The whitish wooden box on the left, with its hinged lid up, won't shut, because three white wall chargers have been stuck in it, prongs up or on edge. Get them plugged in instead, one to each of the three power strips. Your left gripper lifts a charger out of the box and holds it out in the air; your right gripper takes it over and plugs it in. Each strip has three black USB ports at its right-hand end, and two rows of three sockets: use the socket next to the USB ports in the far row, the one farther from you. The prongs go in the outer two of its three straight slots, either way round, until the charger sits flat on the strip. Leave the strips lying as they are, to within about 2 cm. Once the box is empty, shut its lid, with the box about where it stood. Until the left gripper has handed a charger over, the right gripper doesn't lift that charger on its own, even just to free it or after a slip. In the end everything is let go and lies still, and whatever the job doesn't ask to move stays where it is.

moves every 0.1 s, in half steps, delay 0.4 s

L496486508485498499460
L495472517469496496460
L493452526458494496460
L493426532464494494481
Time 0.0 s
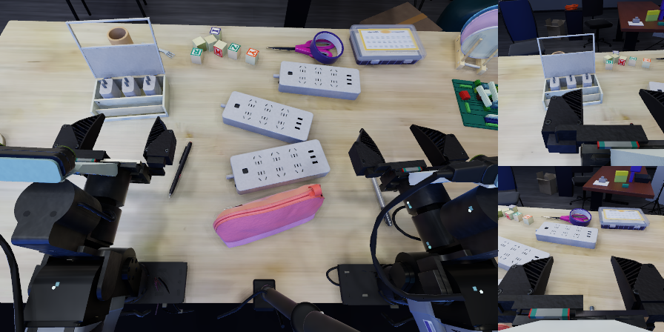C566 R567592315493513599600496508097 L450589317503507600600504497097

L490434542466492493490
L487458547459492494500
L485480557455490493500
L482490562453490494500
L484498568455490493500
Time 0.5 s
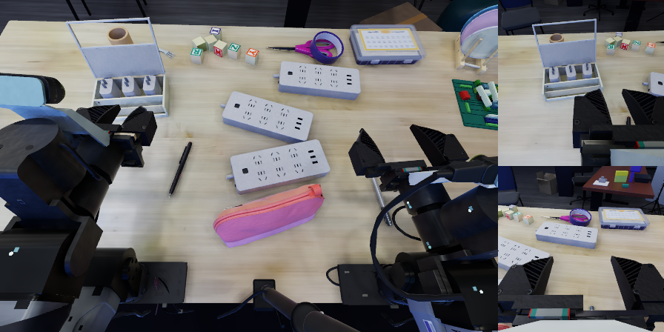C566 R567592315493513599600496508097 L450586322502532595600503497039

L483506570455488493500
L489498545473490495500
L486508543473490495500
L484520544471490496500
L484518550471490498500
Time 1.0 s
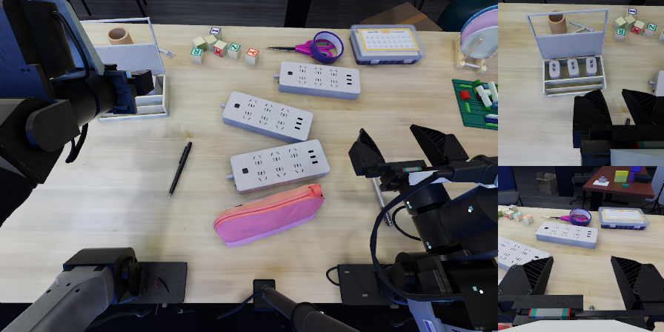C566 R567592315493513599600496508097 L448586336499562578600500501039

L483528553471492498500
L484534549471492498500
L483536553473492497500
L487526535480492499500
L489522521485494499500
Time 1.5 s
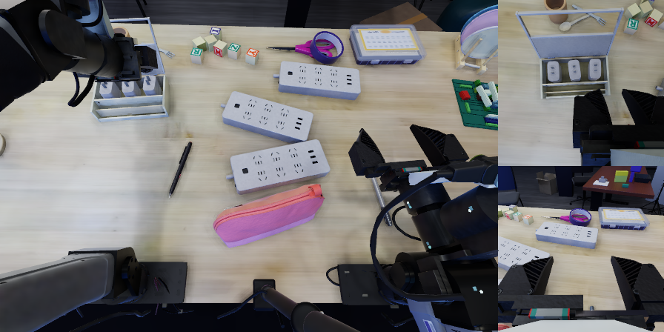C566 R567592315493513599600496508097 L446591347498578563600499505039

L488516519489494498500
L488516526491496499500
L489520523491496499500
L492516518491496499500
L494508517493496498500
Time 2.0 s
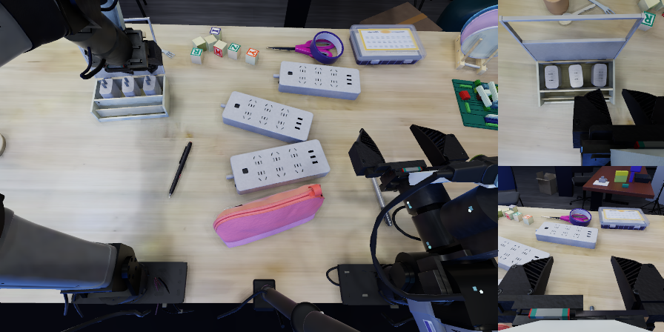C566 R567592315493513599600496508097 L445600355497586551600499507039

L494504517
L493504515
L492506514496496499500
L491506516496496499500
L493500515
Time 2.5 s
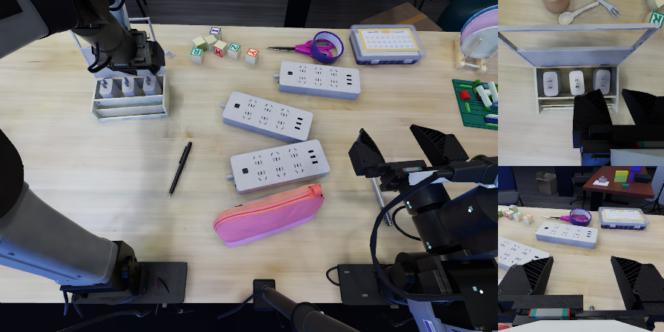C566 R567592315493513599600496508097 L444605359497589546600499508039

L493496509
L493492505
L493492505
L493492505
L492494503
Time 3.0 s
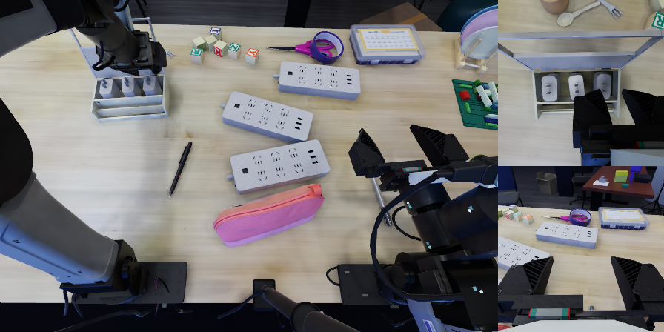C566 R567592315493513599600496508097 L444607361497590544600499508039

L496500499
L497504497
hold
hold
hold
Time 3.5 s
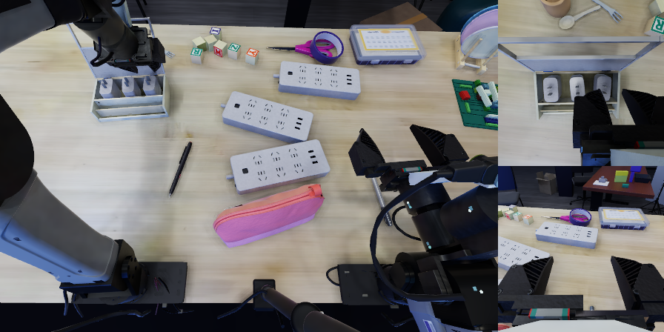C566 R567592315493513599600496508097 L443606362497590544600499509039

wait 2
L497518503496504501500
L495534504492506503500
L495536504492506503500
L497538499492508503500
L500530500494508502500
L500528500494506502500
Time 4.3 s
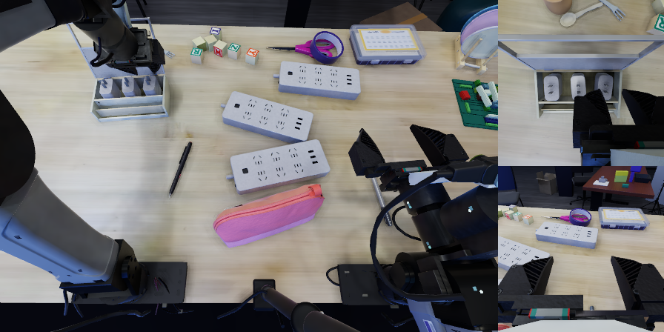C566 R567592315493513599600496508097 L443607362496590543600499510039

L500528500494506502500
L500526500494506502500
L500520500496506501500
L500518500496506501500
L500518500496506501500
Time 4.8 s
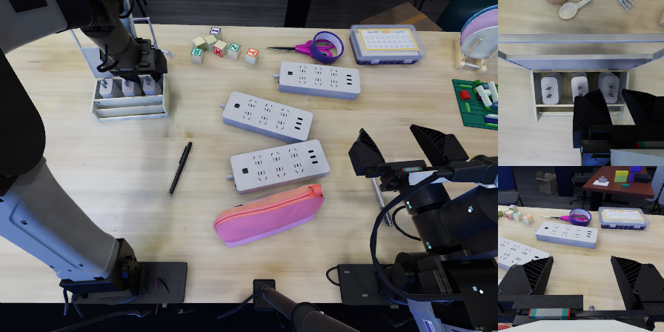C566 R567592315493513599600496508097 L442614361496593537600500509039

L500516500
L501512502
L501506502
L501506502
L501506502
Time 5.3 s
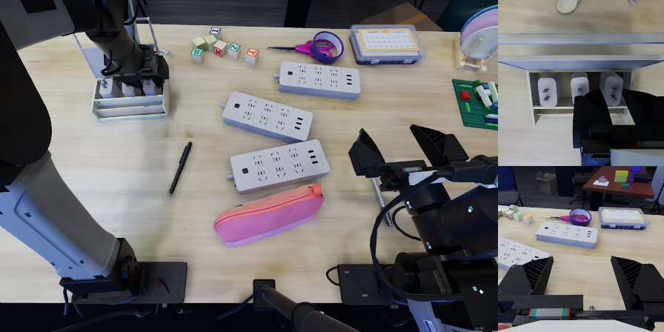C566 R567592315493513599600496508097 L442618360497594533600500509039

L501506502
L501506502
L501506502
L501504502
L501504502
hold
L501504497
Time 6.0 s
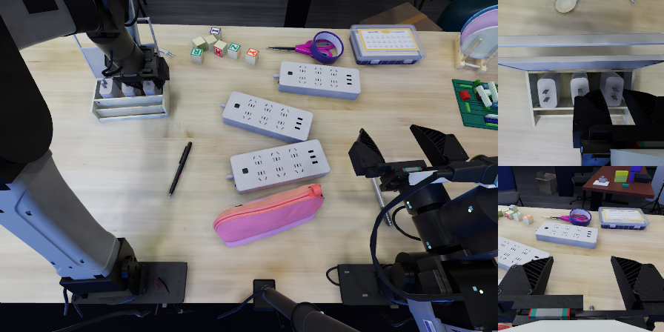C566 R567592315493513599600496508097 L442619360497594533600501508039

L501504497
L501504496
L501504496
R484486502491494512491 L501504496497498499473
R467474503480488522491 L501504496497498499473
